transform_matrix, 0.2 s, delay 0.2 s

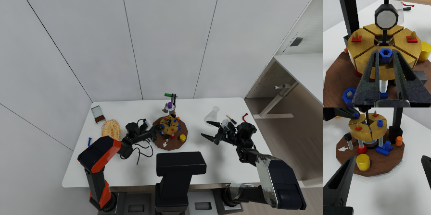R 286 -212 174, 55 82 -16, 83 -55 -1, 81. L 333 22 127, 45 -88 -13, -89 -45 0, 16. Camera -75 21 831, 62 0 -79, -3 -100 -2
right matrix: 0.096 0.833 0.545 0.286 0.132 -0.554 0.822 -0.212 0.987 -0.007 -0.163 0.174; gripper: 0.081
left matrix: 0.059 -0.892 0.448 0.333 -0.118 -0.452 -0.884 0.022 0.991 0.000 -0.132 0.127; gripper: 0.016

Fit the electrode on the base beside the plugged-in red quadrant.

right matrix: 0.192 0.749 0.634 0.305 0.179 -0.662 0.728 -0.276 0.965 -0.026 -0.261 0.148; gripper: 0.056
left matrix: 0.059 -0.894 0.444 0.331 -0.119 -0.448 -0.886 0.020 0.991 0.000 -0.133 0.127; gripper: 0.000
